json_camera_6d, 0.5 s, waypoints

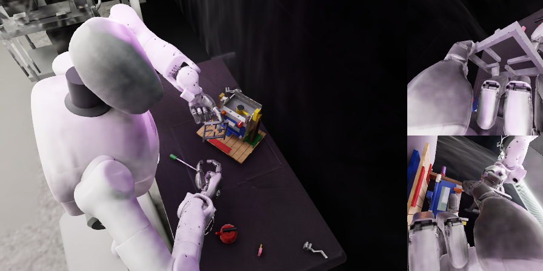R 6 104 1067, -33 -72 61, -89 2 -45, 18, tips -48 -80 194, -45 -105 193, -27 -77 96, -7 -80 91, 11 -88 81. L 58 -39 1005, 45 72 -53, -8 62 78, 47, tips -53 68 196, -53 126 197, -27 77 97, -6 80 92, 12 87 83. Camera 1063, -1 -56 -83
{"right": {"position": [0.006, 0.104, 1.067], "rotation": [-0.310, 0.692, 0.652, -0.893, 0.024, -0.450], "gripper": 0.018, "thumb": [-0.048, -0.080, 0.194], "index": [-0.045, -0.105, 0.193], "middle": [-0.027, -0.077, 0.096], "ring": [-0.007, -0.080, 0.091], "little": [0.011, -0.088, 0.081]}, "left": {"position": [0.058, -0.039, 1.005], "rotation": [-0.890, 0.306, -0.337, -0.080, 0.624, 0.777], "gripper": 0.047, "thumb": [-0.053, 0.068, 0.196], "index": [-0.053, 0.126, 0.197], "middle": [-0.027, 0.077, 0.097], "ring": [-0.006, 0.080, 0.092], "little": [0.012, 0.087, 0.083]}}

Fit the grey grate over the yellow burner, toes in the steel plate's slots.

{"right": {"position": [0.006, 0.104, 1.067], "rotation": [-0.311, 0.692, 0.652, -0.892, 0.024, -0.451], "gripper": 0.021, "thumb": [-0.048, -0.080, 0.194], "index": [-0.045, -0.104, 0.193], "middle": [-0.027, -0.077, 0.097], "ring": [-0.007, -0.080, 0.091], "little": [0.011, -0.088, 0.081]}, "left": {"position": [0.087, -0.123, 0.951], "rotation": [-0.965, 0.254, 0.071, 0.118, 0.177, 0.977], "gripper": 0.034, "thumb": [-0.053, 0.068, 0.196], "index": [-0.053, 0.126, 0.197], "middle": [-0.027, 0.077, 0.097], "ring": [-0.006, 0.080, 0.092], "little": [0.012, 0.087, 0.083]}}
